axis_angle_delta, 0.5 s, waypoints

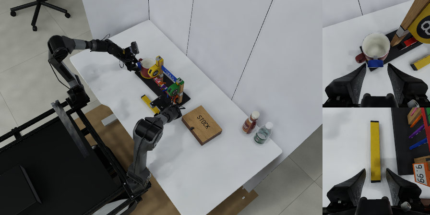R 283 -88 34, 4 50 -87, 100 3 7, 52. L 337 223 97, 53 -22 -82, -39 -92 0, 55. Camera -151 -672 1291, 31 42 -85, 81 -59 0

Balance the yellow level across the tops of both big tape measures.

right position: 0.1 1.3 -1.4; rotation: 0.84 -0.50 0.24 0.7; gripper: 5.2
left position: -1.9 0.9 3.0; rotation: 0.19 -0.66 0.73 0.8; gripper: 5.6
